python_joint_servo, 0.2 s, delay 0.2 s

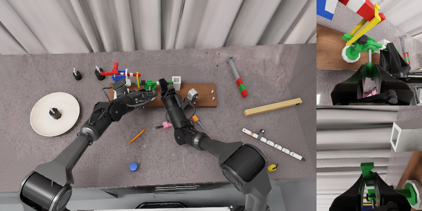R joints 40 112 -60 25 -53 75, 469 -21 119, 95 31 2, 1 3 -100, 15. L joints -25 96 -75 -27 25 -19, 411 36 118, 58 -50 -65, -2 -80 60, 15. Camera 2 9 852, 45 -1 -89, -3 -100 0
right.servo_j([0.705, 1.950, -1.040, 0.445, -0.923, 1.308])
right.gripper.move(0.015)
left.servo_j([-0.439, 1.672, -1.301, -0.463, 0.443, -0.330])
left.gripper.move(0.015)

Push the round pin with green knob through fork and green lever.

right.gripper.move(0.000)
left.servo_j([-0.433, 1.672, -1.301, -0.461, 0.436, -0.324])
left.gripper.move(0.000)
